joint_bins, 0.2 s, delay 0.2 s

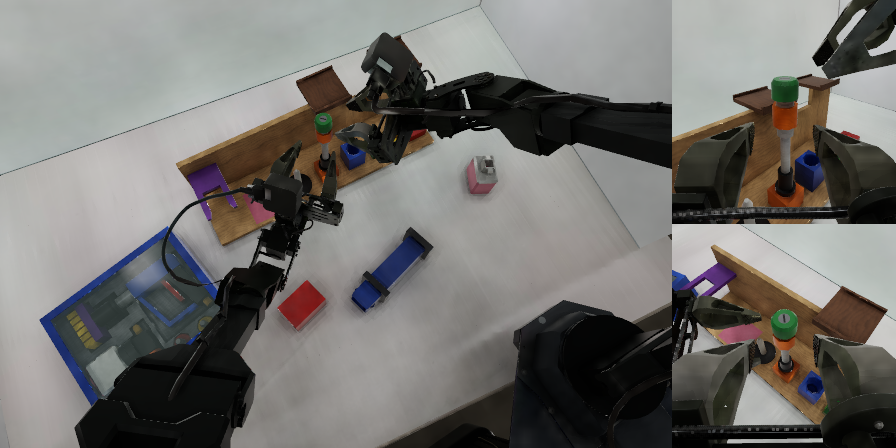R joints -3 8 31 -97 -31 73, 470 -190 209, 63 50 -59, 60 -80 -3, 48. L joints -38 47 10 13 -58 -8, 477 -132 150, 66 -75 0, -75 -66 -1, 52. Camera 153 15 763, 31 -17 -94, -51 -86 -1

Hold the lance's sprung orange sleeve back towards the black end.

128 128 128 128 128 127 181 127 131 122 128 132 126 197
